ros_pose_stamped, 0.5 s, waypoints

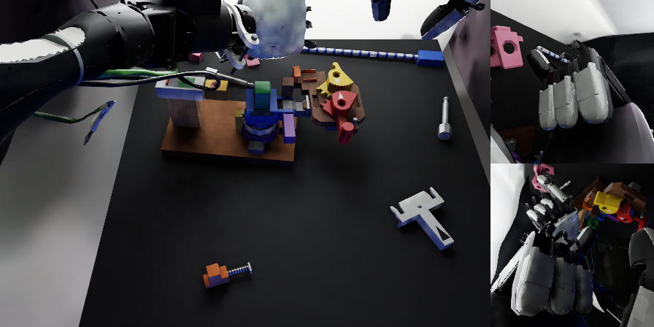R 533 -148 163, -56 44 -70, -60 -80 -3, 39, tips 40 104 68, 43 40 74, 23 74 4, 38 72 -9, 49 71 -26. L 648 24 59, 38 8 -92, 21 -98 1, 39, tips 33 -104 75, 34 -39 78, 17 -76 7, 31 -76 -4, 42 -80 -24. Camera 138 46 463, 56 0 -83, -4 -100 -3
right_pose: {position: {x: 0.5325, y: -0.1476, z: 0.1629}, orientation: {x: -0.878, y: 0.286, z: 0.360, w: 0.134}}
right_gripper: {position: 0.0386}
right_thumb: {thumb_x: 0.0395, thumb_y: 0.1041, thumb_z: 0.0685}
right_index: {index_x: 0.0428, index_y: 0.0402, index_z: 0.0739}
right_middle: {middle_x: 0.0230, middle_y: 0.0743, middle_z: 0.0045}
right_ring: {ring_x: 0.0380, ring_y: 0.0718, ring_z: -0.0095}
right_little: {little_x: 0.0494, little_y: 0.0705, little_z: -0.0260}
left_pose: {position: {x: 0.6478, y: 0.0238, z: 0.0586}, orientation: {x: -0.975, y: -0.104, z: -0.195, w: 0.018}}
left_gripper: {position: 0.0392}
left_thumb: {thumb_x: 0.0332, thumb_y: -0.1043, thumb_z: 0.0754}
left_index: {index_x: 0.0340, index_y: -0.0385, index_z: 0.0775}
left_middle: {middle_x: 0.0172, middle_y: -0.0764, middle_z: 0.0074}
left_ring: {ring_x: 0.0310, ring_y: -0.0756, ring_z: -0.0038}
left_little: {little_x: 0.0423, little_y: -0.0795, little_z: -0.0242}

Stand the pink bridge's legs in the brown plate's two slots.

right_pose: {position: {x: 0.5326, y: -0.1477, z: 0.1630}, orientation: {x: -0.877, y: 0.287, z: 0.360, w: 0.134}}
right_gripper: {position: 0.0444}
right_thumb: {thumb_x: 0.0396, thumb_y: 0.1036, thumb_z: 0.0684}
right_index: {index_x: 0.0428, index_y: 0.0409, index_z: 0.0737}
left_pose: {position: {x: 0.6488, y: 0.0228, z: 0.0553}, orientation: {x: -0.975, y: -0.104, z: -0.195, w: 0.018}}
left_gripper: {position: 0.0000}
left_thumb: {thumb_x: 0.0343, thumb_y: -0.0940, thumb_z: 0.0728}
left_index: {index_x: 0.0345, index_y: -0.0483, index_z: 0.0745}
